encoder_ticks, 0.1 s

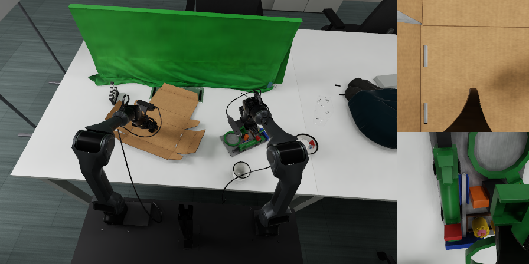R joints 15 108 -81 -11 61 -99, 393 -228 100, 19 -13 -97, 88 47 11, 18. L joints -6 105 -63 -7 35 17, 392 245 43, 30 -9 -95, -30 -95 0, 60. Camera -167 -20 934, 52 2 -85, 7 -100 2
2218,3275,1124,1927,2737,921,18,1976,3247,1326,1971,2441,2245,60

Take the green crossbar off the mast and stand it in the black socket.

2222,3312,1105,1922,2746,923,3,1976,3247,1326,1971,2441,2245,60
